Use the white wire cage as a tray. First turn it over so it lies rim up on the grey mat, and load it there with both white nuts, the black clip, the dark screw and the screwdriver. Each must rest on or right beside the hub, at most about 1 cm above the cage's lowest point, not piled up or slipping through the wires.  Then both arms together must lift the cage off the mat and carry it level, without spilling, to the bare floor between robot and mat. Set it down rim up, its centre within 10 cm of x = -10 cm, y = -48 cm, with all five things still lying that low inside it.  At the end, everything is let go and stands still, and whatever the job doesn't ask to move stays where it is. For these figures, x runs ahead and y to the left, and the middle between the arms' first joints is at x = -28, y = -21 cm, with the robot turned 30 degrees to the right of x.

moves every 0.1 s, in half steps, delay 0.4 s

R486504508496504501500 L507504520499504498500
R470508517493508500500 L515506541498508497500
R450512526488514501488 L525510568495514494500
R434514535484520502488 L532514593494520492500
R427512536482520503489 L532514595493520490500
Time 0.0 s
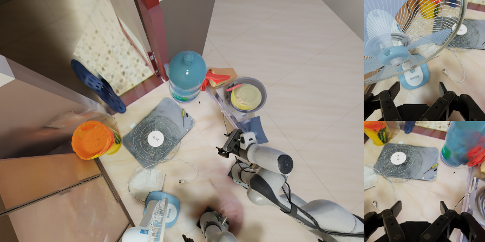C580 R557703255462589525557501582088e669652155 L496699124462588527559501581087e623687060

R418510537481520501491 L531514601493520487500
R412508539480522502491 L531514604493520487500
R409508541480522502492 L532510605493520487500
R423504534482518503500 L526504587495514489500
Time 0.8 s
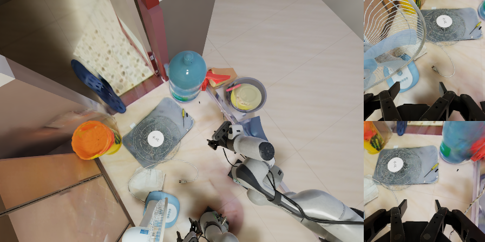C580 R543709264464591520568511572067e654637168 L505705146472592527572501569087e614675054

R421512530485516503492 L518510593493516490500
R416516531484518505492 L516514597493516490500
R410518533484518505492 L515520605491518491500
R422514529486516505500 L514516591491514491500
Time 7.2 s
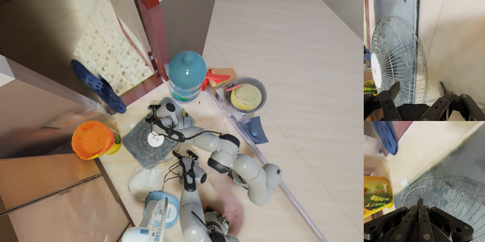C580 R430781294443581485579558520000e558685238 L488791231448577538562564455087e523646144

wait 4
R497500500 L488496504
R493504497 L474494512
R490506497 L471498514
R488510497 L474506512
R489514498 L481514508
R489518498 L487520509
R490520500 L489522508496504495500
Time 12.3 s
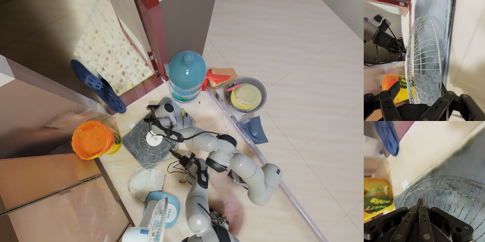C580 R426782295442580486578559519000e556691238 L478780239426538555530593478087e525649149

R511514495 L493492500
R511514495 L499494498
R512516496 L504496499
R512516496 L504496499
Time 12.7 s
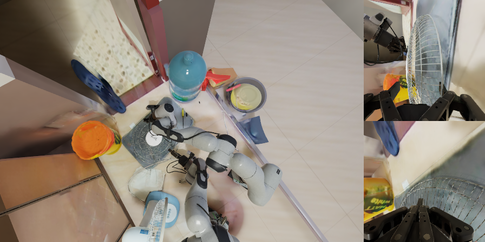C580 R426782295442580486578560520000e556691238 L475778240425536555530593480087e525649149

R512516496 L504496499
R512516496 L504496499
R512516496 L504496499
R512516496 L504498499
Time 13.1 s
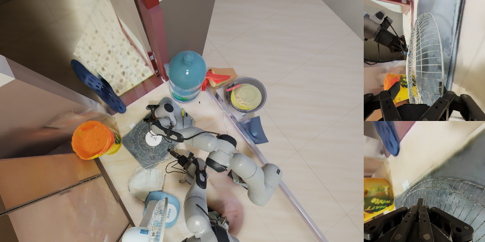C580 R426782295442580486578560520000e556691238 L474778240425536555530593479087e525649149

R512516496 L503498498
R512516496 L503500498
R514516495 L503500498
R513516493 L503500498
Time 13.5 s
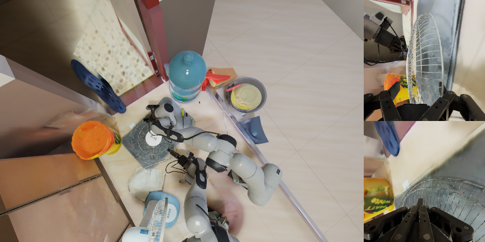C580 R426782295442580486578560520000e556691238 L475778240425536555529593479087e525649149

R519496492 L503494498501500502500
R525474487 L502490496
R540450481499500498500 L500484497504500505500
R557426473 L500480497504500505500
R567412469498500501500 L502480496504500505500
R586406465496500505514 L504480495503500508500
R599404466498500511508 L504480492503500508500
R609406463497500517506 L505482489504500509500
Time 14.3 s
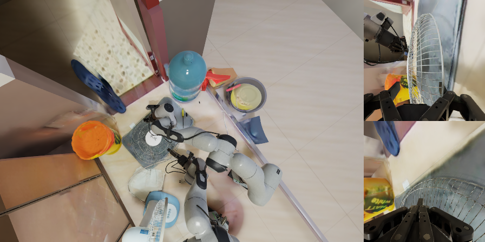C580 R427781295443581486578559520000e557687238 L474776240425535555529593479087e525648148

R595418464499500516495 L509488489503500508500
R599426460501500514507 L509486489503500508500
R603430458502500516507 L510486490503500508500
R609432456501500519507 L510482490503500508500
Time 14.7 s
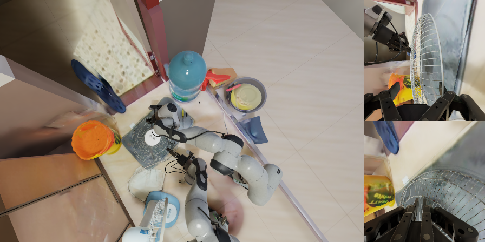C580 R436775293442580485578560518007e562675238 L473772241424533556527594481087e526647147

R595438461502500516500 L510486490505500506500
R602438463503500515507 L510488490505500506500
R606436463503502515507 L511490487505500506500
R611436459505502516506 L512492489505500506500
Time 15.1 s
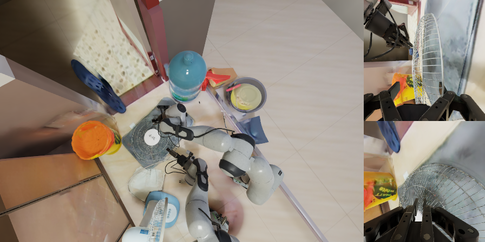C580 R447771289438577483575564516014e570664238 L473770241423530556525595482087e527646146

R599440463507502513500 L512494489
R605442464507502513507 L512496489
R608442461507502513507 L512494489
R614442457506502515506 L512494489504500505500
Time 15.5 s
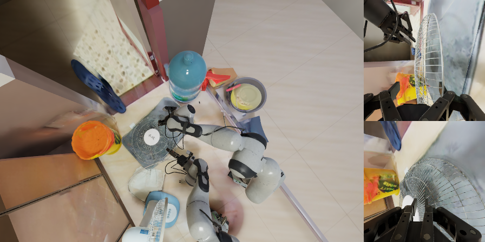C580 R458768287433572481571569514021e578655238 L472767241422528556522596484087e528645146

R599446460507500513500 L512496489
R604448457505500514511 L512500489
R608450454505502516511 L513504491
R615454451504502519510 L515506489
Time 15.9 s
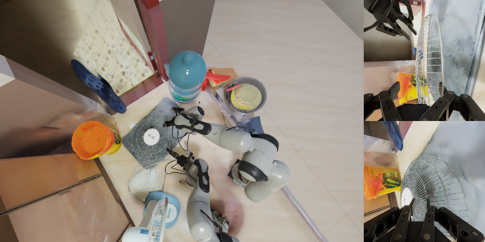C580 R470765284429568482567573513028e586648237 L472765241422526557521596484087e528645145

R603458458505502516500 L513506491
R598478454505504524521 L510506493
R587496449503506532521 L505504496
R577506449505506534520
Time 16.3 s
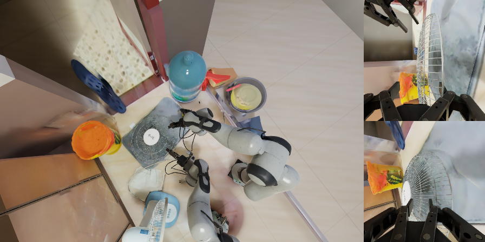C580 R481762281425563481562577511039e592643234 L472765241421525557520597485087e529644145

R558520458504506529523
R537524469504508526518
R516526478505508524516
R505526484505506521500
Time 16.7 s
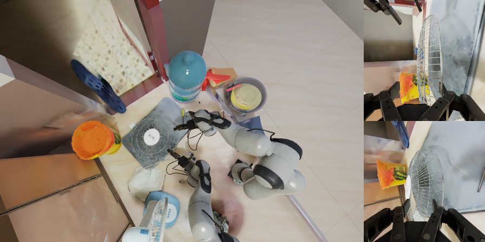C580 R491764275417552480552585508060e597640233 L474765240422524557519597485087e529644146

R505522489505506516500
R505514496506506515509
R504506502508508514509
R502502506509508513508
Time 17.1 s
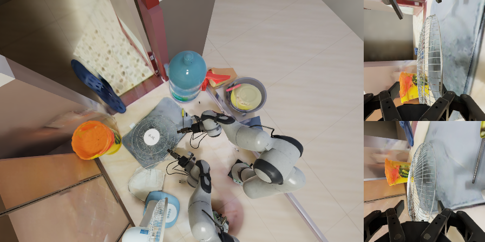C580 R494769271412542480542591505079e598642237 L474765240422524557519597485087e529644146

R500502507508508511500
R500502507508508511500
R501498509510508510500
R503494510510508507500
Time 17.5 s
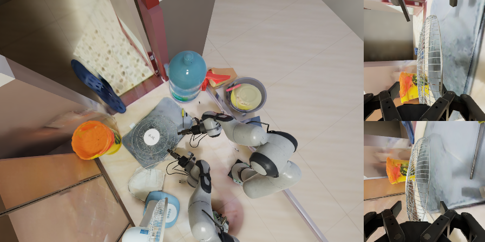C580 R494773269409537479537593503087e597646242 L474765240422524557519597485087e529644146

R505490511509508506500
R504486512511508505500
R505484511511508505500
R505484511511508505500
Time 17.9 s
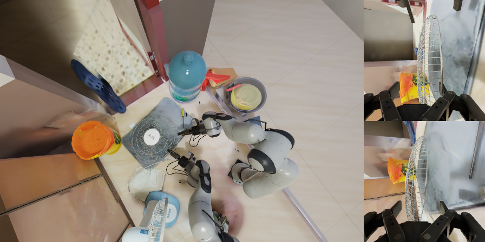C580 R493775268408534479534594503087e597649245 L474765240422524557519597485087e529644146

R507486507510506503500
R507486500506504501500
R508488494
R509490489
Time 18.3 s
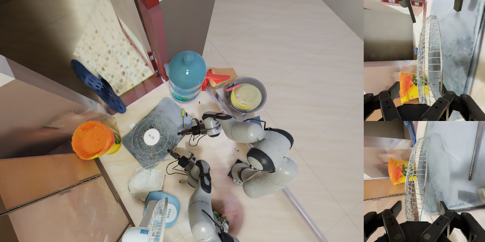C580 R493775270407533481533594504087e597649245 L474765240422524557519597485087e529644146

R507492490
R507492493
R505492496
R503496500
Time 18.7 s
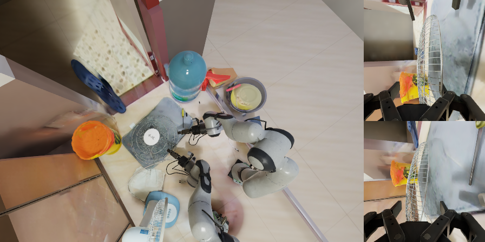C580 R493774270407532483531595505087e598649245 L474765240421524557519597486087e529644146

hold
R498504501
R498506501
R498506501
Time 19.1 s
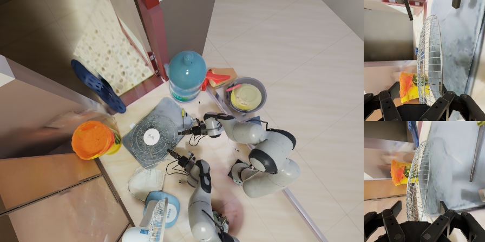C580 R494773269407532483532595506087e598648244 L474765240421524557519597486087e529644146

R498506501
R497506502
R496504501
R496504501
R496504501
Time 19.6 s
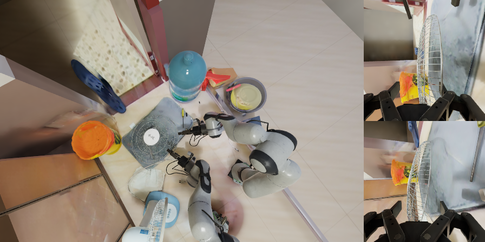C580 R494773269407533484532595506087e598647243 L474765240421524557519597486087e529644146

R490504500
R483502497500500503500
R471502494
R460502492499500506500
R450502492500500507500
R442504495500498510500
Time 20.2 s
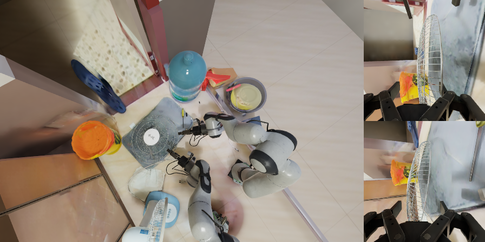C580 R494773269407533484532595505087e598647243 L474765240421524557519597486087e529644146

R442508498501498509500
R442510502501498509500
R451508504501500509500
R457504506503500508500
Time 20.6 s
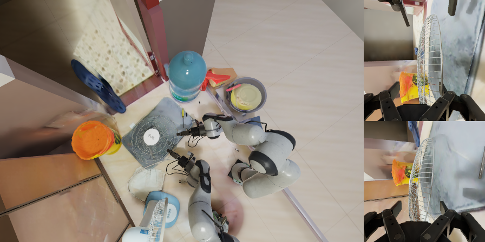C580 R490771267406531484530595504087e597647243 L474765240421524557520597486087e529644146

R470496507503500508500
R480488510505500506500
R483478510504500505500
R484468509504500505500
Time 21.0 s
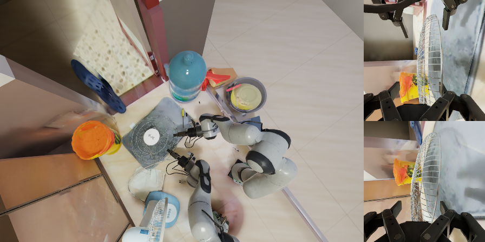C580 R483771265405528483528596502087e595649244 L474765240421524557520597486087e529644146

R483454507505500506500
R483440507503500508500
R482422506503500510500 L511488492495500494500
R484410505499500513500 L521476485492500489500
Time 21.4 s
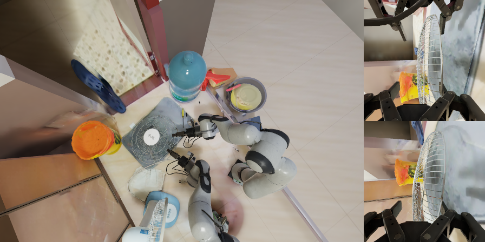C580 R481769265405527483527596503087e594649244 L474765240421525557520597485087e529644146

R480394500498498518500 L539450469485498479500
R479384495498498521500 L552422452480496472500
R475376493498500524500 L562396435483490466500
R476376490498500524500 L566382417487484462500
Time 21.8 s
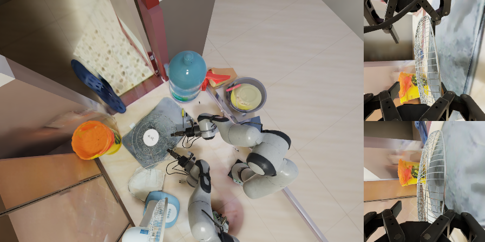C580 R479763266404525484524597503087e595647241 L475766240423527557522596484087e530643144

R475378489498500521500 L560390405496474464500
R472382488498498518500 L550406402500468466500
R470386490497498517500 L542424401504462468500
R469390491497498517500 L537438404504460468500
